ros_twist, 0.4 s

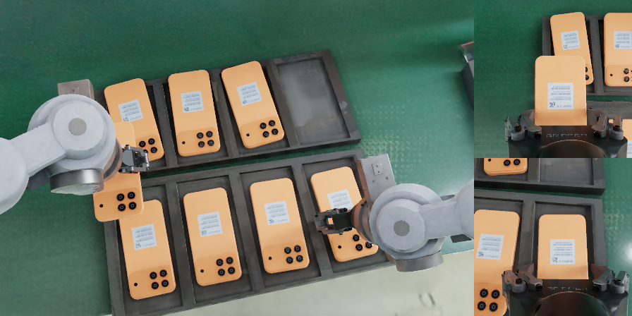R 318 -180 25, 29 3 -96, 9 -100 -1, 85. L 424 192 115, 20 1 -98, 2 -100 0, 77. Camera 101 43 1022, 33 -5 -94, -16 -99 0

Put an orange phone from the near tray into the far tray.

right_twist: {linear: {x: -0.003, y: -0.001, z: -0.004}, angular: {x: 0.00, y: 0.00, z: 0.00}}
right_gripper: {position: 0.086}
left_twist: {linear: {x: 0.000, y: 0.000, z: 0.000}, angular: {x: 0.00, y: 0.00, z: 0.00}}
left_gripper: {position: 0.036}
